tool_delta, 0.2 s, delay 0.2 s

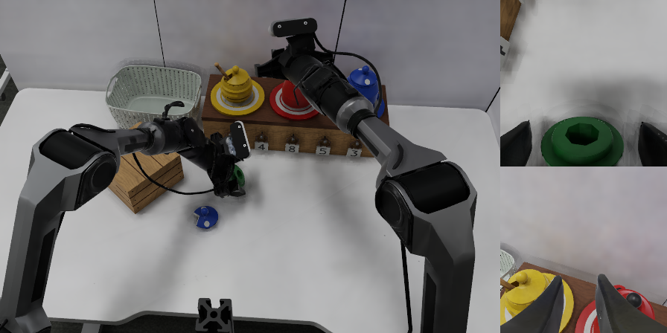R 62 625 757, -25 41 88, 96 0 27, 22. L -29 865 639, 47 86 20, 14 15 -98, 74. Camera 891, 0 79 61, 100 0 0

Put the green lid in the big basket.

R500500500500500500499 L500500500500500500458
